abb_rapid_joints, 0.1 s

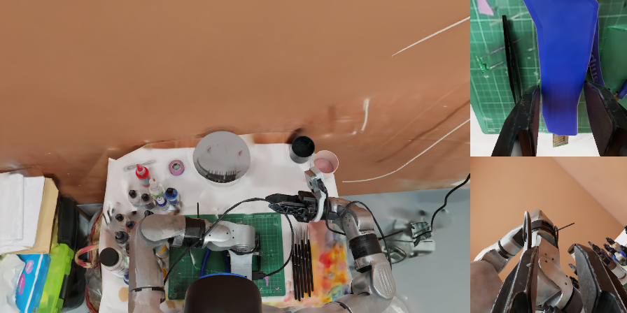R joints -37 -55 27 17 91 40 75, 272 -92 251, 6 96 29, 65 18 -74, 26. L joints -89 23 -96 -7 9 2 -71, 198 -27 56, -2 0 -100, 1 100 0, 32. Camera 14 -6 1121, 39 -1 -92, -2 -100 0
T_ROB_R: MoveAbsJ [-36.6,-55.1,26.5,17.1,91.3,39.9,75.1], vmax, fine, tool0;
T_ROB_R: g_MoveTo 25.6;
T_ROB_L: MoveAbsJ [-88.6,23.1,-96.2,-6.6,9.5,1.7,-70.7], vmax, fine, tool0;
T_ROB_L: g_MoveTo 31.8;

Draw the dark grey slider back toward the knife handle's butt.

T_ROB_R: g_MoveTo 26.3;
T_ROB_L: MoveAbsJ [-88.2,22.4,-97.0,-5.9,10.9,1.7,-69.9], vmax, fine, tool0;
T_ROB_L: g_MoveTo 0.0;
